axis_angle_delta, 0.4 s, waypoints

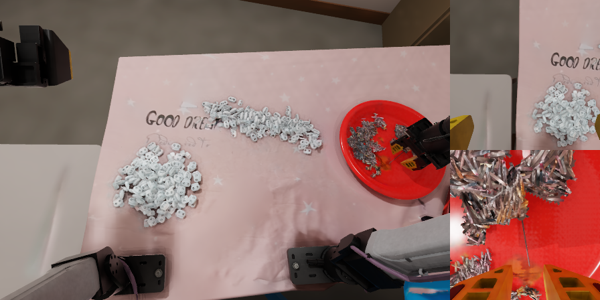R 228 -437 37, -3 3 -100, -90 -44 2, 24. L 280 272 306, 44 -2 -90, -1 -100 2, 94. Camera 61 25 570, 35 -5 -94, -5 -100 4

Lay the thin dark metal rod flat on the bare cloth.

right position: 0.1 -0.1 -2.4; rotation: -0.09 -0.19 0.98 6.1; gripper: 2.3
